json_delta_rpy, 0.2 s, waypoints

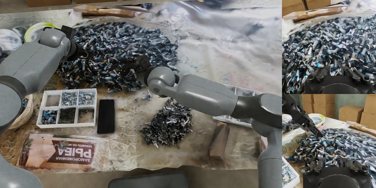R 695 115 155, 66 55 -50, 64 -77 -1, 40. L 755 225 167, 53 -25 -81, -42 -91 1, 30. Camera 127 61 931, 46 -5 -89, -11 -99 0

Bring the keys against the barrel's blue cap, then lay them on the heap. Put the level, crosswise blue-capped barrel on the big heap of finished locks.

{"right": {"position": {"x": 1.4, "y": -2.4, "z": 1.0}, "rotation": {"roll": 0.0, "pitch": -0.2, "yaw": -0.2}, "grip": 0.45}, "left": {"position": {"x": -0.9, "y": -1.3, "z": 0.6}, "rotation": {"roll": 0.0, "pitch": 0.1, "yaw": -0.1}, "grip": 0.34}}
